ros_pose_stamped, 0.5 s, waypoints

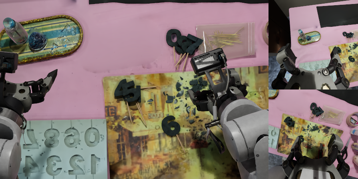R 399 -182 161, 55 13 -82, 26 -97 2, 99. L 458 228 236, 81 -16 -57, -18 -98 1, 121. Camera 218 12 1163, 18 -2 -98, -8 -100 0
right_pose: {position: {x: 0.3987, y: -0.1819, z: 0.1615}, orientation: {x: -0.946, y: -0.127, z: -0.297, w: 0.031}}
right_gripper: {position: 0.0987}
left_pose: {position: {x: 0.4584, y: 0.2285, z: 0.2356}, orientation: {x: 0.881, y: -0.078, z: 0.464, w: 0.048}}
left_gripper: {position: 0.1206}

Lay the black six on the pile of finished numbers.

right_pose: {position: {x: 0.3546, y: -0.1285, z: 0.1243}, orientation: {x: -0.969, y: -0.187, z: -0.159, w: 0.014}}
right_gripper: {position: 0.0805}
